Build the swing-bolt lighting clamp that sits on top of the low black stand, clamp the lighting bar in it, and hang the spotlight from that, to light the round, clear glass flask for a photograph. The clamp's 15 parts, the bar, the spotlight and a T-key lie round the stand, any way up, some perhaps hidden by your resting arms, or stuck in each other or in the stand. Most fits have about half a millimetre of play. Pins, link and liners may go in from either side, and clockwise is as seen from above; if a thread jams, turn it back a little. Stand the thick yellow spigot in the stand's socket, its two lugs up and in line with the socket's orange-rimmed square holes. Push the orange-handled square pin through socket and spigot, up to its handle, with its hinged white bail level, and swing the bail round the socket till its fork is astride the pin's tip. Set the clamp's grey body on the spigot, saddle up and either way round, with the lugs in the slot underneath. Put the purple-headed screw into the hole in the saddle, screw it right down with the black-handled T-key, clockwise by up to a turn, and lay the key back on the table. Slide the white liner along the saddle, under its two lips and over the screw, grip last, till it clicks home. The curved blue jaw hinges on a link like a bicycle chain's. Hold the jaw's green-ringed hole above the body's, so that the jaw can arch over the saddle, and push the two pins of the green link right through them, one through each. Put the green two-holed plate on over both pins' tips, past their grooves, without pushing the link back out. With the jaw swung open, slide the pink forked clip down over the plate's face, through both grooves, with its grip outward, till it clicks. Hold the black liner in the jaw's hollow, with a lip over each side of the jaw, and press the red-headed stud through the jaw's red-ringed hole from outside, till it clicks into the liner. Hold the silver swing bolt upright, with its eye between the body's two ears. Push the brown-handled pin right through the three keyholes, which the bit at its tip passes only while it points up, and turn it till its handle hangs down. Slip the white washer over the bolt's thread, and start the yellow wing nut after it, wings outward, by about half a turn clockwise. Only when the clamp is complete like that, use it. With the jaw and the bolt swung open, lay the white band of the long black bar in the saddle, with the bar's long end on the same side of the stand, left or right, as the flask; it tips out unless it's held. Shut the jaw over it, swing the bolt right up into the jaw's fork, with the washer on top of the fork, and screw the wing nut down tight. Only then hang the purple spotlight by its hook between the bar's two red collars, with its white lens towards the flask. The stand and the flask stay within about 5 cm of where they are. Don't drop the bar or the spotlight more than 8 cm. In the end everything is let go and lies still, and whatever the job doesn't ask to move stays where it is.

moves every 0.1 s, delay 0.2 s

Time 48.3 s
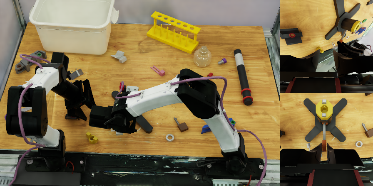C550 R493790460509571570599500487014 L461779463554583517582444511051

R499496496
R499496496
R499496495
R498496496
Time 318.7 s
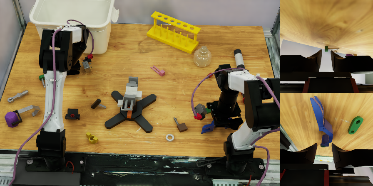C550 R588797465501600500480500598052 L413795526449586500534521408032

R499500500500500500460 L501499499499501500467
R500500500500500500460 L500499500500501500479
R500500500500500500471 L501499500500501500489
R500500500500500500471 L500499499500500500489
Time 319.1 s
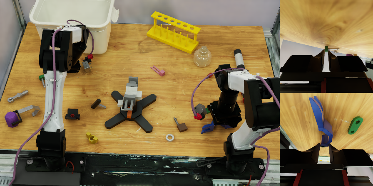C550 R588797465501600500480500598030 L413795526449586500533520408012

R500500500500500500471 L501499500500500500489
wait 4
L501499500500500500514
L501499500500500500513
L501499500500500500512
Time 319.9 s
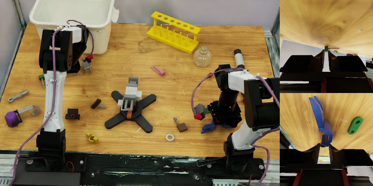C550 R588797465501600500480500598030 L413795526449586500533520408012

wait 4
L498499500
L496500500
L495500499
L494500499
L494500499
L494499501
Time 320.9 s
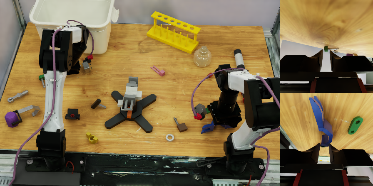C550 R588797465501600500480500598030 L413796526448586499533519408024

L495498503
L495497503
L495497503
L495497503
L495497503
L497497502
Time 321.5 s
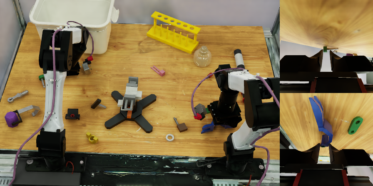C550 R588797465501600500480500598030 L412796525448586499533519407024

L499497502
L501497501
L501497501
L500497501
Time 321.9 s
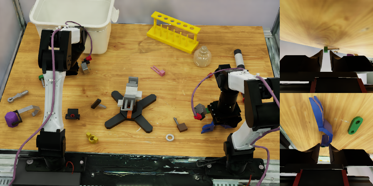C550 R588797465501600500480500598030 L411796526449586499533519408024

L500497501
L500498500
hold
hold
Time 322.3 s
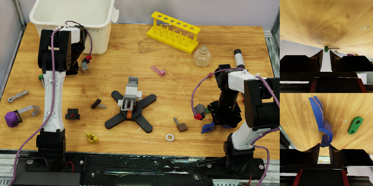C550 R588797465501600500480500598030 L411795526449586500533520408024

L500500499500500500476
L500500499500500500476
L500500500500500500485
L500500500500500500489
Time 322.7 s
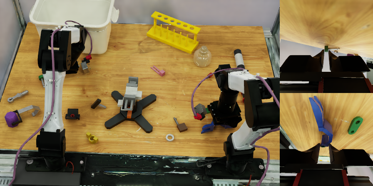C550 R588797465501600500480500598030 L411795526449586500533520408012

L500500501500500500489
L501500501500500500489
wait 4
R497478500500500501490 L504479499501499499490
R495455501500500502490 L508458497503499497490
R482449506500502509490 L517456494507496493490
R470452509500504516490 L526461491512493488490
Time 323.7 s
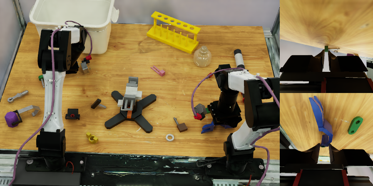C550 R588794465501600500480501598030 L411794525449586499533519407012

R468470501496504517490 L526477491512492488490
R461480498493505520490 L530492486511491486490
R457481501493506522490 L533502482510491484490
R461483503495506520490 L528506484508491486490
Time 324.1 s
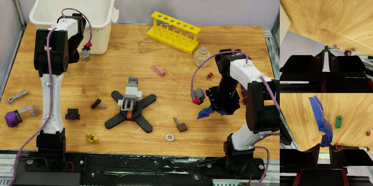C550 R581783470489599502482496598030 L416780524456590509540528413012

R457480507496506522490 L531500488512491485490
R454479507496507524490 L534496492515490483490
R459481506497506521490 L530499492513491485490
R456480509497506523490 L532497492514490484490
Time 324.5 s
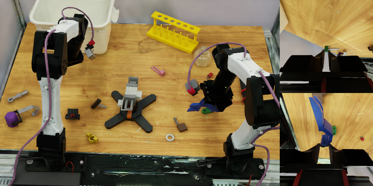C550 R570779473471596499488497599030 L424780517468594514550530419012

R453478510497507525490 L534498493515489483490
R458480510498506522490 L530501493512491485490
R454478513498506524490 L533499493513490483490
R450476515499506526490 L535497494515490482490
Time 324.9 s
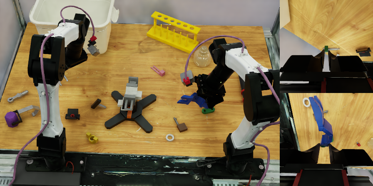C550 R561777474457590497493500600030 L429778514476595522559532426012

R456477516500505523490 L530500495512491484490
R452476518500506525490 L533497494513491483490
R450474519500507527490 L536496496515490482490
R455475517500505524490 L531500496512491484490
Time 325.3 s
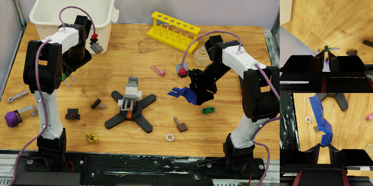C550 R551774477441581498499502600030 L437775510486593533569533435012

R452473519501505526490 L534497495514490483490
R450472519500505528490 L536495498515489481490
R456474517501504525490 L531498498513491484490
R453475516500505526490 L534495497514491482490
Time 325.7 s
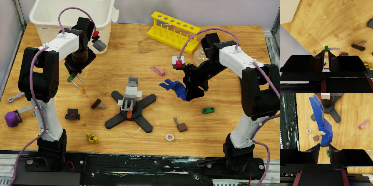C550 R541771480430571501504503600030 L443774506493590542576532444012

R451476515499505527490 L536494498516490481490
R457478512499503524490 L531497499513491483490
R454474515500503526490 L534494498514491482490
R452472518500504528490 L535491500515489480490
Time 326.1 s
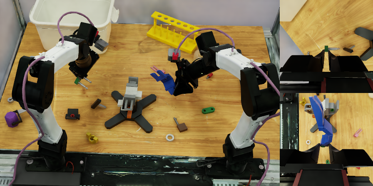C550 R530769484418558505510506599030 L450772502501585552584528453012

R459475514501502525490 L530495500513490483490
R456472516501502527490 L533492499514490482490
R453467519503503528490 L533490500516488481490
R460468516504502525490 L527493501513489484490
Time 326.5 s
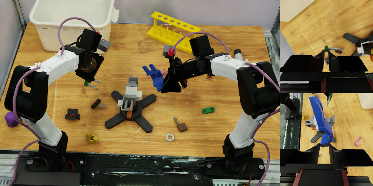C550 R521768487410543509515512598030 L458770499509578561590521461012

R457467516504502526490 L529491499515489483490
R458464517505503527490 L529488502516488482490
R462466515506502525490 L525491502514488484490
R466473512506502522490 L527489501514489483490
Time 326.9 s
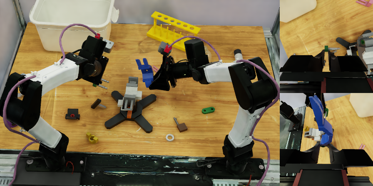C550 R510766491404526513518518597030 L465769496513570571594514470012

R473474514507504520490 L524487503514488483490
R477477514508504519490 L523489502513488484490
R479478511509503516490 L520490503511490486490
R482480508510503512490 L518492506509492489490
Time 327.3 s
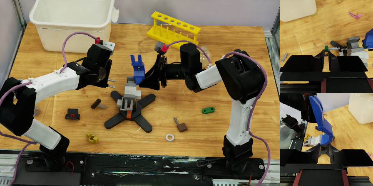C550 R503767493402513514517525595030 L472767493515561578597506476012

R486481505509502509490 L515495507506493492490
R489483503509502507490 L515497506505495494490
R490486503508501507490 L516499505504496495490
R491488502508501506490 L516499505503497496490
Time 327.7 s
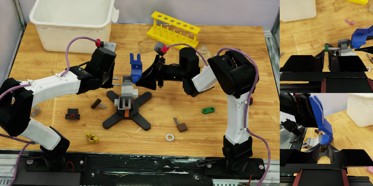C550 R500767495401507515517524596030 L475765492515555582598501481012

R490490502507501505490 L517499506503497496490
R491490501507501504490 L517499505502498496490
R491490501506501504490 L516498506502498495490
R491489501506501504490 L515496506502499495490
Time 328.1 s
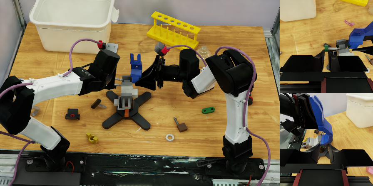C550 R500768495401505516516523596030 L476766492513554583599502483012

R491489501505501504490 L514495506502499495490
R491489501505501503490 L514495506502500495490
R492489501505501503490 L513495506502500495490
R492489501505501503490 L512494506502500496490
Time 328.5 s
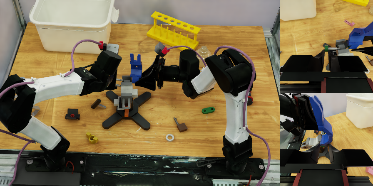C550 R500768495401504516516522596030 L477766492512555583599502484012

R492489501505501503490 L512493505502500495490
R492489500505501503490 L511492504503501495490
R492489500505501503490 L510492503502501494490
R492489501505501503490 L510492503502501494490
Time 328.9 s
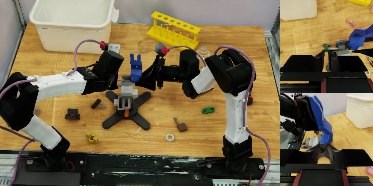C550 R500768495401504516516522596030 L477767493510555583599504486012

R492489501505501503490 L509492503502501494490
R499492501505501503490 L501495502502501495490
R506495501505501503490 L494497502502501495490
R506495501505501503490 L493497502502501495490
R504488502505501503490 L487498500502502496490
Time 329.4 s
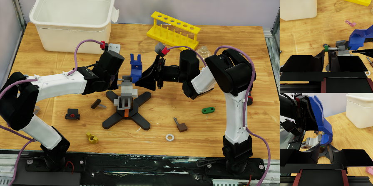C550 R501768495401504516517522596030 L478767493511554583599503486012

R501479502506500504490 L481504497
R501473503506500504490 L477506495
R501473503506500504490 L479507495498501504490
R501470503506500504490 L479516493496500508490
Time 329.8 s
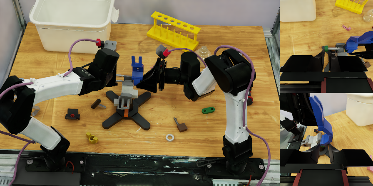C550 R501770494402505517517523596030 L478761495519547586598491484012

R501467503507500504490 L478525492494499512490
R501466503507500504490 L477528492494499513490
R500465504507500504490 L476527492494498513490
R500465505507500504490 L476527492494498513490
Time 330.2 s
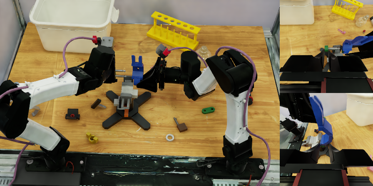C550 R502768494402506517517524596030 L479759495521546586598488483012

R500468505507500504490 L478525493494498512490
R500469506508500505490 L482518494495499510490
R499470506508500505490 L487510496497499507490
R499470506508500505490 L492504498499499504490
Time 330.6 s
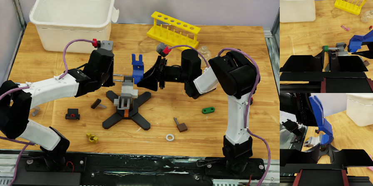C550 R502767493402506517518525595030 L474765493517552584598496483012

R499470506508500505490 L496501499
R499470506508500505490 L498499500
R499472505508500505490
R500481503506500503490
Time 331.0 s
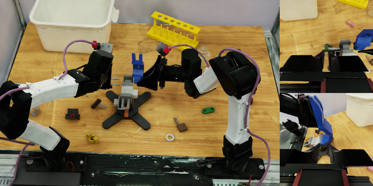C550 R502764494402505517517523596030 L473766493515553584599499484012

R500491501503500502490
R500498500
hold
hold
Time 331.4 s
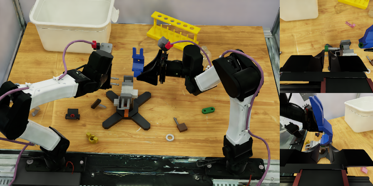C550 R502759495401501517517519597030 L473766493514553584599499484012

L502499501
R500503501 L502499501
R500503501 L502499501
R500503500 L502499501
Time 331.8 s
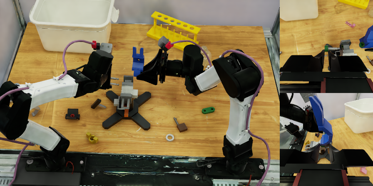C550 R502758495401500517517518597030 L473766493514553584599499484012

R500503500
R500503500 L501499501
R500503500
R500503500
R500503500
R500503500
R500503500
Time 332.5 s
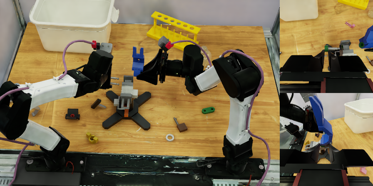C550 R502759495401500517517518597030 L473765493514552584599499484012

R500503500
R500503500
R500503500
R500503500
R500503500
R500502500
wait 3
R493502501500497500490 L504499499500499500490
R486503502500495500490 L507499499501497499490
R479502504500494500490 L508498500502496499490
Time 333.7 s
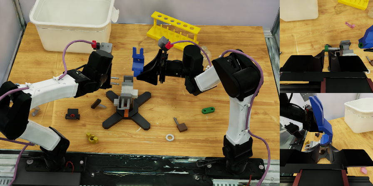C550 R502759495401500517517518597030 L473765493514552584599499484012

R477498504501493500490 L509497501503494499490
R481494499502493501490 L507494502504495499490
R483497498501493501490 L507492503504494499490
R486500498501494500490 L507490504505494499490
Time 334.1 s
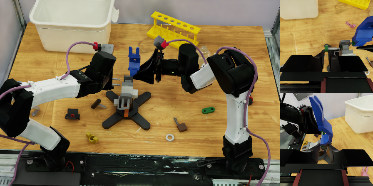C550 R497761498401501514514519597030 L474767493512552584599499487012

R487500498501494500490 L506490503505495499490
R490500496501495500490 L506489504504496499490
R493502495501496500490 L504487504504497498490
R495504495501497500490 L504488504503498498490
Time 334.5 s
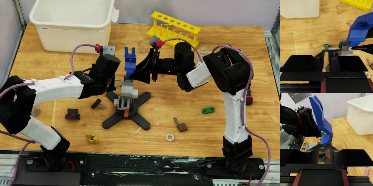C550 R494762499401501511511519598030 L475768493508551586600499491012

R495505496501497501490 L505488504503499499490
R495505496502497501490 L505488503503499499490
R495503495503497501490 L505489503503499499490
R496500495503497501490 L503494501
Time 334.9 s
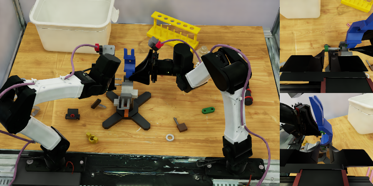C550 R494765499401502511511521597030 L476766493508549587600499492012

R496496494503497502490
R496496494503497501490
R496497494503497501490
R496498494502497501490
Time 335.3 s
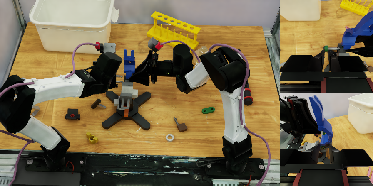C550 R494766499401502511511520597030 L476765494507548587600498493012

R497498495502497501490
R498498496
hold
hold
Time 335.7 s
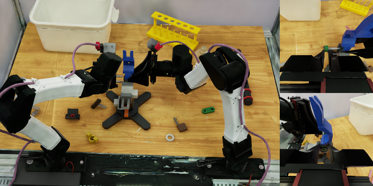C550 R493765497400501508508519598030 L476765494507548587600498493012

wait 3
R500501501 L501501500
R499501501 L502501499
L504501499
L505501499
L503500500
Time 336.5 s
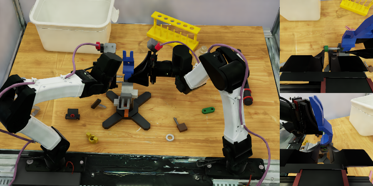C550 R493765497400500508508519598030 L477765493507548587600499492012

L501498501
L499497502
L499497502
L499498501
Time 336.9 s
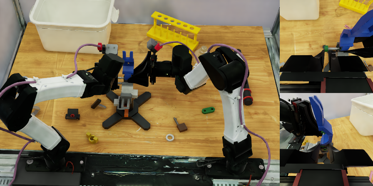C550 R493765497400501507507519598030 L478765493508549587600499492012

hold
hold
hold
hold
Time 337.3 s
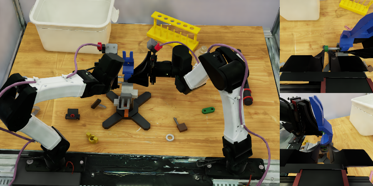C550 R493765497400501507507519598030 L477765493507548587600499493012

hold
L499499501
L498499502
L500499502
L502499500
L503499500
L503500500
L503502500
L503503499
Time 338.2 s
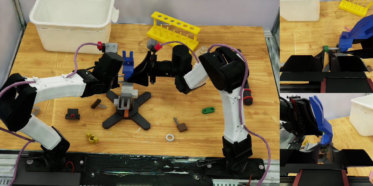C550 R493765497400500507507518598030 L478764494507548588600498493012

L505503499
L506502498
L507502498
L509501498
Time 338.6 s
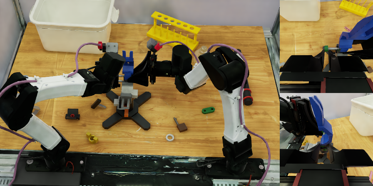C550 R493765497400500508508518598030 L478765494506548588600499494012

L508501499
L507501499
L506500499499502498490
L506500499499502498490
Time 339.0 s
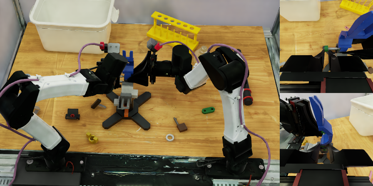C550 R493765497400500508508518598030 L479765494505548588600501494012

L506500499499502498490
L506500499499502498490
L506500499499502498490
L506500499499502498490
L506500499500502498490
L505500499
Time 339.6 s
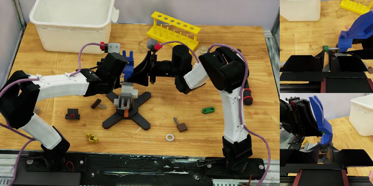C550 R493765497400500508508518598030 L479765494505548588600501494012

L505500499
L503500500
L499499501
L497499501
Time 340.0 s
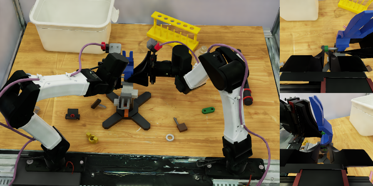C550 R493765497400500507507518598030 L481765493508549587600498492012

L497499501
L497499501
L497499501
L497499501
L497499500
L498499500
L498500500
L498500500
L498499501
L498500500
L498500500
L501500500
L504500500
L505500500
L507500500
L509500500
L510500500
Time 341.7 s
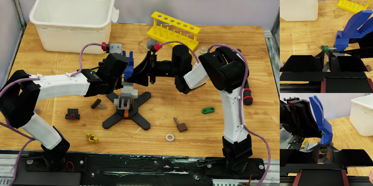C550 R493765497400500507507518598030 L481765493507548588600499492012

L511500500
L511500500
L511500500
L511500500
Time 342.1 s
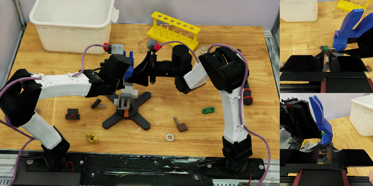C550 R493765497400500507507518598030 L483765493507547588600500492012

L511500500
L510500500
L508500500
L507500500
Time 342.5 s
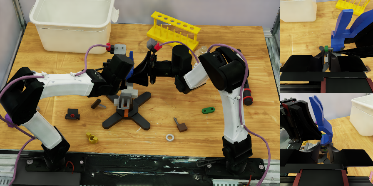C550 R493765497400500507507519598030 L485765493508547588600500491012

L505500500
L505500501
L504500501
L504500501
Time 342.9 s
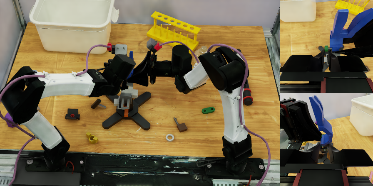C550 R493765497400500507507519598030 L485765493508547588600500491012

L503500500
hold
hold
hold
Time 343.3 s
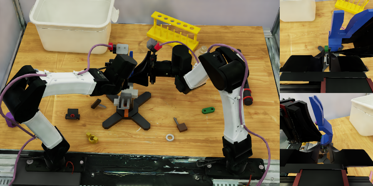C550 R493765497400500507507519598030 L486765493508548587600499492012

hold
L500500500499500500514
L500500500500500500512
L500500500500500500511
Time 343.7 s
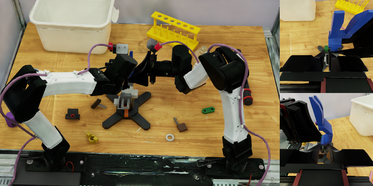C550 R493765497400500508507519598030 L486765493507548587600499492012

L500503499
L501503499
L501503499
L501503499
L501503499
L501503499
L501503498
L501503499
L500502499
L500502499
L500502499
L501502499
L500502499
L501502499
L500502499
L500502499
L500502499
L501502499
L500502499
L500502499
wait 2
